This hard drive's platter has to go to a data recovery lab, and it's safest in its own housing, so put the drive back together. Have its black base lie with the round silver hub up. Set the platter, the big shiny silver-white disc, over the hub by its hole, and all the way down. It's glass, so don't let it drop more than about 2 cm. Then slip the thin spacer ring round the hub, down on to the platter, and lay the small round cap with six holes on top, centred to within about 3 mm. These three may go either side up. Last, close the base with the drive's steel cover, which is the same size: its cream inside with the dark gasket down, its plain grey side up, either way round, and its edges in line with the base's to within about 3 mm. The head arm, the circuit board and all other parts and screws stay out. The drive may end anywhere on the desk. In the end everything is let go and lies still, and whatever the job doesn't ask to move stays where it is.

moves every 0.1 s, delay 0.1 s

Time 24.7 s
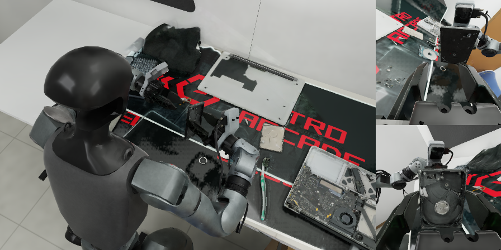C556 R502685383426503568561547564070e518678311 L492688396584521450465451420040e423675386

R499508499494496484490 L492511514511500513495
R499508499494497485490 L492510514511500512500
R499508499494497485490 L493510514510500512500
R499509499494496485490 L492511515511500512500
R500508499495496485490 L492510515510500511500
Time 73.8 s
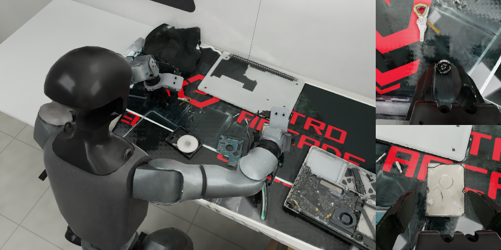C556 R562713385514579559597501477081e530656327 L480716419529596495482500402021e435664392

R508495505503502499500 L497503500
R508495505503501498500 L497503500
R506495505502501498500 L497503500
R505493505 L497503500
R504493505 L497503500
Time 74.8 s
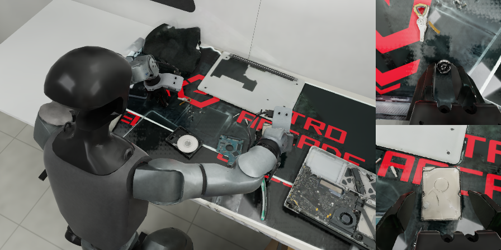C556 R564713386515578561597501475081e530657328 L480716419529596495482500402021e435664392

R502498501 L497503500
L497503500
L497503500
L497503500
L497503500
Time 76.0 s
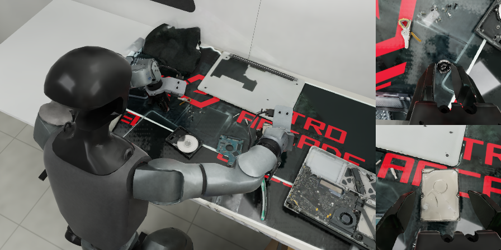C556 R565712387516578561597500475081e530657328 L484710407526596496483501401021e435665391

L515494459
L514495461
L510495473
L507497479
L507499483
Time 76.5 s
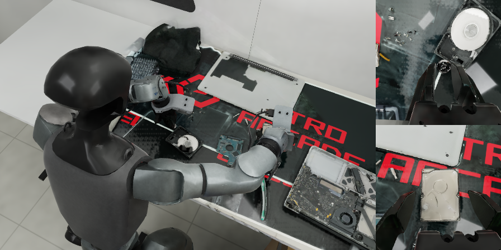C556 R565712387516578561597500475081e530657328 L488709393527596497484501401021e439667389

L508500478
L506498476497501499500
L505499480497501499500
L506498484497501498500
L506496488
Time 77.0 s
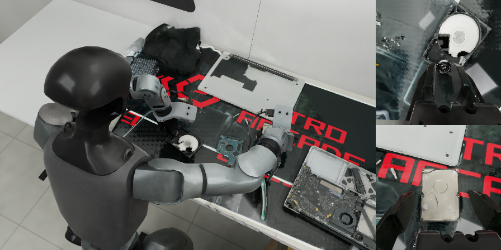C556 R565712387516578561597500475081e530657328 L490711386527596497483501401021e441666389

L505496490
L505497490
L506497490
L505497492
L504496494
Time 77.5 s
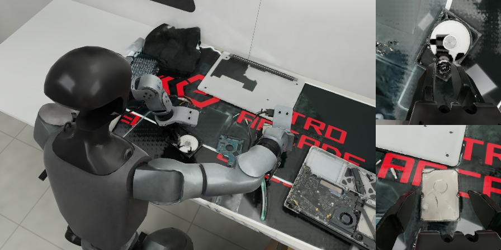C556 R565712387516578561597500475081e530657328 L491711383527596497484501401021e442666388

L503496496
L503496496
L503496497
L503496497
L503496498
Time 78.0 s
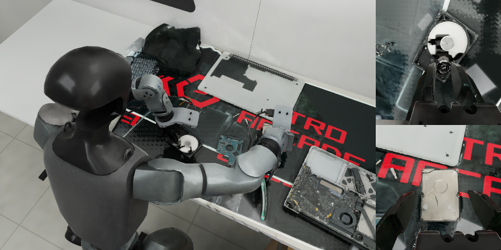C556 R565712387516578561597500475081e530657328 L491711383527596496484501401021e442666388

L502497499
L501498499
hold
hold
hold
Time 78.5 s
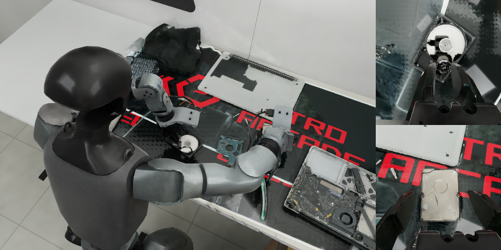C556 R565712387516578561597500475081e530657328 L492710382528596495483500401021e443665388

hold
L507502499
L512503498
L515505498
L511505499
L509505500502500501500e508490500
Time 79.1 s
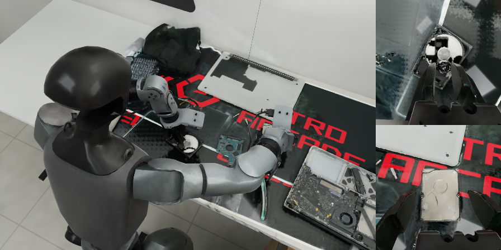C556 R565712387516578561597500475081e530657328 L496711381529596495483500402021e446664387

L507504500e507488501
L505504498
L503507498
L504507498
L504507499
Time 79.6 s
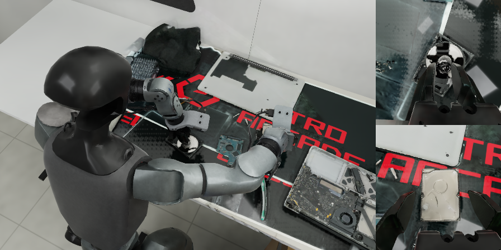C556 R565712387516578561597500475081e530657328 L499712380528596496482501402021e448661387

L503505501e502495500
L501503502e501494501
hold
L498502501
L499501502
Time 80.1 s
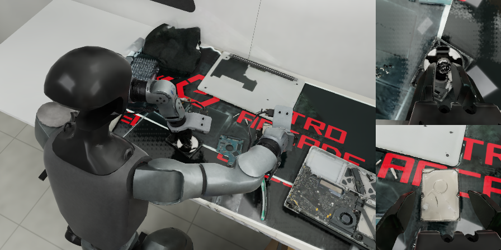C556 R565712387516578561597500475081e530657328 L500713380528596496482501402021e449660387

L499501502
hold
hold
hold
L500500500500500500514
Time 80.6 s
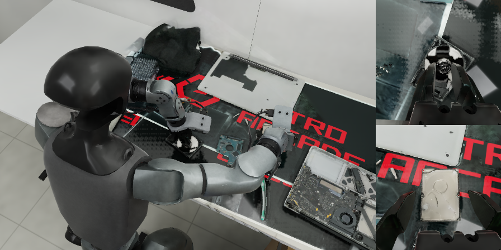C556 R565712387516578561597500475081e530657328 L500713380528596496482501402021e449660387

L500500500500500500510
L500500500500500500505
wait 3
R500502500
R499504500
R499505500
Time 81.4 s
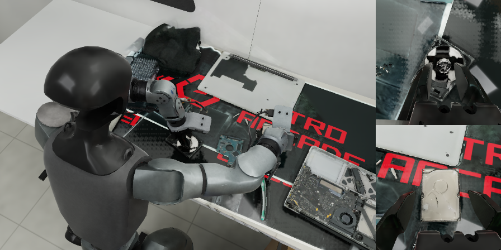C556 R564713387516577561597500475081e530657328 L500713380528596496482501402032e449660387

R500506499
R500507497500501500500
R501507497
R500506498 Le500492502
R501505499 Le500492503
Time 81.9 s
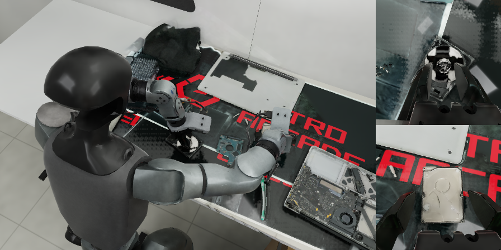C556 R564715387516577561597501475081e529658329 L500713380528596497482502402032e449660387

R501505498
R501506498 L500502499
R501507497
R500506497
R500505497499501500500
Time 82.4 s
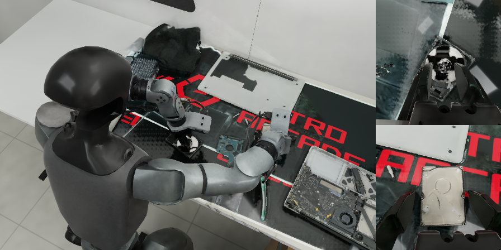C556 R564716387516577562597501474081e529659329 L500713380528596497482502402032e449658388

R500505496
R499505497498500501495
R499504497498500501495
R500504496
R499504496
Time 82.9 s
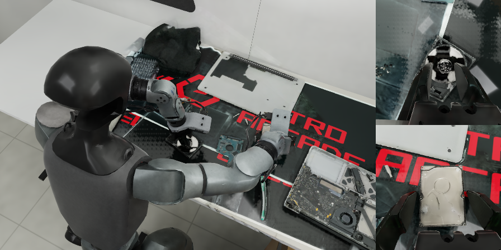C556 R565717387517577562596500474077e529659330 L500714380528596497482502402032e449658388

R499504497
R499504497
R499504497499500500493
R498503498499500500493
R498503498499500501486
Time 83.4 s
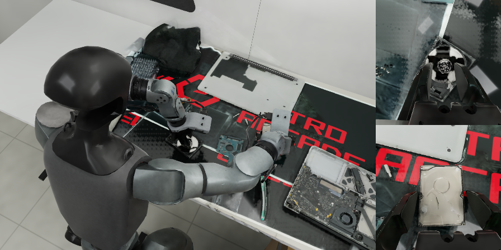C556 R565717387517577561597500474072e529659330 L500713380528596497482502402032e449658388

R499503498499501501486
R499503498499501501486
R499502499500500501493
R499502499500500500493
R499502499500500500493
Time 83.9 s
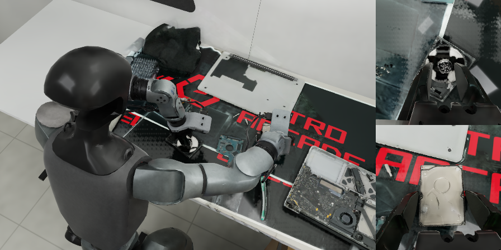C556 R565717387517577562597500474071e529659330 L500713380528596497482502402032e449658388

R499502499
R500502498
R500502498
R500502498
R500502498
R500502498
R500502498
R500502498
R500502498
R500502498
R500502498
R500502498
R499496499 L499495500499499499540
R497490499501500502490 L499489500499499499540
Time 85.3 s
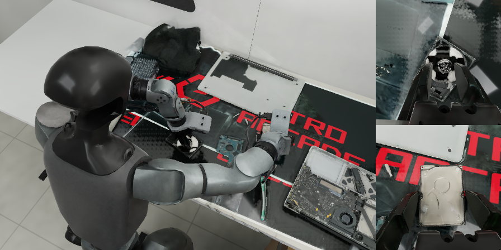C556 R564717387517577561597500474071e529659329 L500713381528596496483501402044e449658388

R496485500502499502490 L499485500498500498538
R498480503504499502490 L500484499498501498519
R499476507506499501490 L500486500498500498507
R497474509509498502490 L500486499497500496500
R494475509511497503490 L499486500496500494500
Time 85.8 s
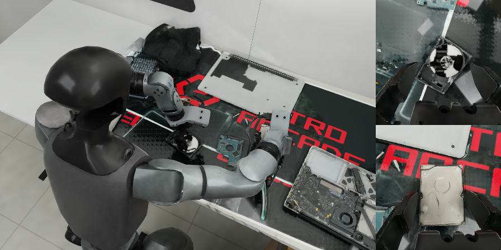C556 R562714384512578561597504476071e531657325 L500707381531595494484499401081e446655390

R492475509512497504490 L498485501495500492500e483492510
R491473511513496504490 L499486500494500492500e483492509
R493473511512497503490 L499489498495501494500
R493473511512497503490 L499489497495501494500
R492473510513497504490 L499488500495500493500
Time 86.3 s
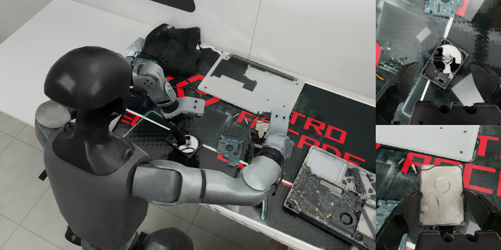C556 R557709384503573568597514481071e532656320 L498702383539591490485495401081e440653393

R492472510514496505490 L499485501494500491500
R492471511514496504490 L499486500493500491500
R495472511512497503490 L500488500495500493500
R494472510512498503490 L500488501495500493500
R493472509513497504490 L500488502495500492500
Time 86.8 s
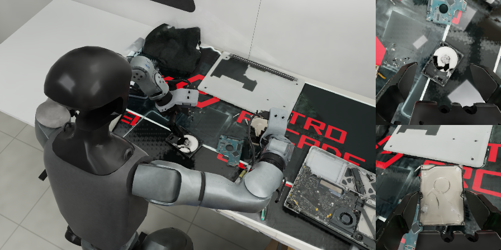C556 R552704385493565575596525487071e532655316 L497697384549585483485489402081e434652395

R492471508514497504490 L499486504495499491500
R492469509514497504490 L499486503495500491500
R495471509513498503490 L500488502496500493500
R495471510513497503490 L500488502496500493500
R494471509513497503490 L500487502495499492500
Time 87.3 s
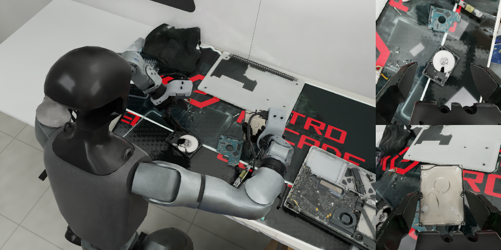C556 R547699386484556582594534494071e532654312 L496691386558579477485483403081e428652396

R493470508513497503490 L499486504495499492500
R493469508513497504490 L499486504495499491500
R495471508512498503490 L500488503496500493500
R495472507513498503490 L499488503496499492500
R494472506513497503490 L500487503495499492500
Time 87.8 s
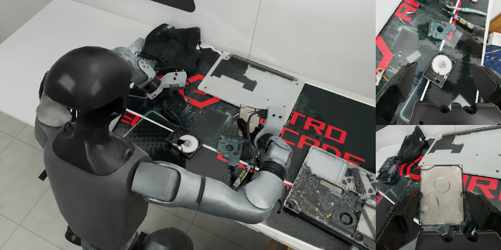C556 R542694386477546586591542502071e532655310 L496686387566570473484478404081e423652396

R492470507514497504490 L499487504494499491500
R492469507514497504490e498504495 L500486503494499491500
R495473507512498502490e499504496 L500489503496499493500
R496473507513498502490 L501489503496499493500
R494474506513497502490 L501489502495500492500
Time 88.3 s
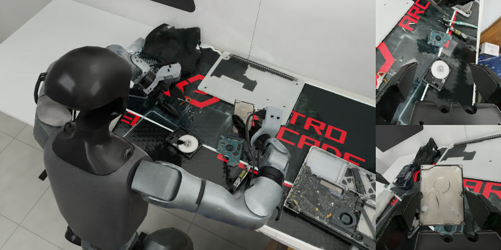C556 R537689387469533589586549511071e531657308 L495682389573561469483473405081e419653395

R491473505514497504490 L500488504494499490500
R491472506514497505490 L500488505494498490500
R490472506515496505490 L501487505494498490500
R490474505515496505490 L502487505494498490500
R489474504515496505490 L502487504493498490500e495512497
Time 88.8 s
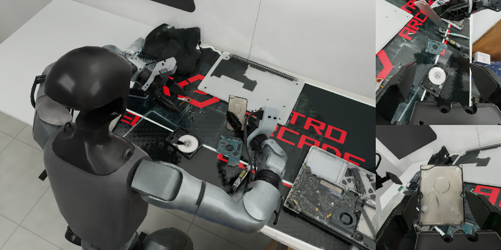C556 R531685387461518590580555523071e530659307 L495677390581548466480467408081e416655394

R491476504514497505490 L502489503494499491500e496512497
R491476504515497505490 L502489504494499490500
R490477504515497505490 L503490504495498490500
R489477503515497506490 L504489504493498489500
R492479503513498504490 L503491503495499491500
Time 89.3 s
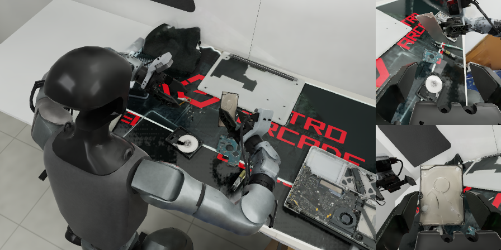C556 R525681388455500589572560536071e528663307 L496674391587534464478461411081e414659393

R492480503513498505490 L503491502494499491500
R491480502514497505490 L504492501493498490500
R489480502515496506490 L505491502492498488500
R494482501513498504490 L504491502494499490500
R493483501512498504490 L503491502494499491500
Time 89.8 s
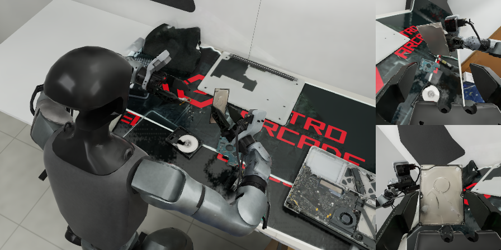C556 R519677388450483585563561549071e526667308 L498671392591518463473457414081e414663392

R492483501513498505490 L503492502494499491500
R490483501513497506490 L504493501493499490500
R492485501512498505490 L503493502494498491500
R493485501511498504490 L503493502494498492500
R494485501511498503490 L502493501494499492500
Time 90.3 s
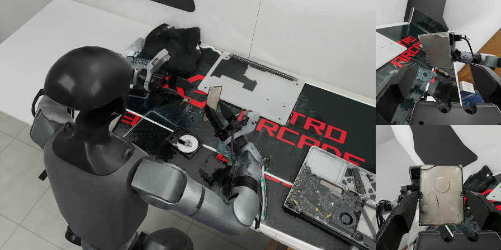C556 R514674388449468580554560559071e524672310 L499669393593505464470454417081e415667390

R494486501510499503490 L502493501494499492500
R495487501509499503490 L501495501495499493500
R495487501509499503490 L502495501496499494500
R496487500509499502490 L502496501496499495500
R498488501508500501490 L501496501496499496500
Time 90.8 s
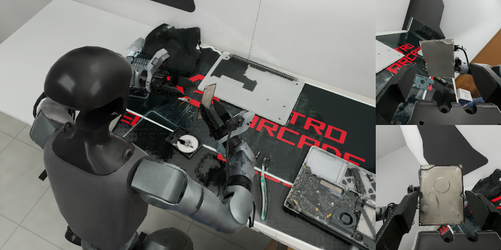C556 R510672388448458574548558566071e522675312 L501667393593494465467451419081e416669389

R499488501507500501490 L500497501496500496500
R498489501507500501490 L500497500497500496500
R498489500507500501490 L500498500497500496500
R498489501507500501490 L500498500497499496500
R498489501507500501490 L501497500497499496500
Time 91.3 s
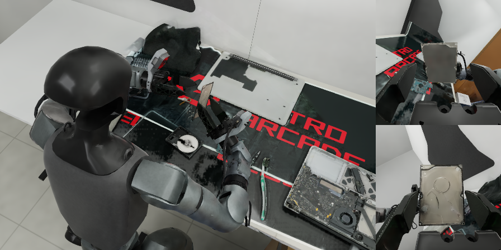C556 R508671388449453572545556569071e521676313 L501666393593489465465451421081e417670389

R498489501507499501490 L501497500497499496500
R498489500507500501490 L501497500497500496500
R498490500506500501490 L500498501496500496500
R498490500506500501490 L500498501496500497500
R498490500506499501490 L500498500496499497500
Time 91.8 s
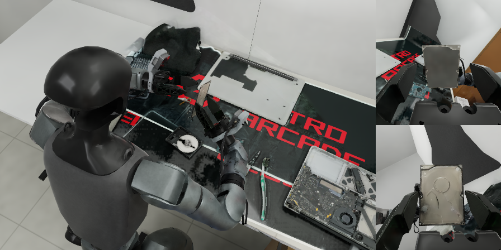C556 R506670388449448569542555573071e519678314 L502665393593484466463450422081e418672388

R498490500507500501490 L500497500497499496500
R499490501507500501490e495505505 L500497500497500496500
R500490500506501500490 L500498500498500497500
R502491500504501499490 L500500500
R503492500503501498490
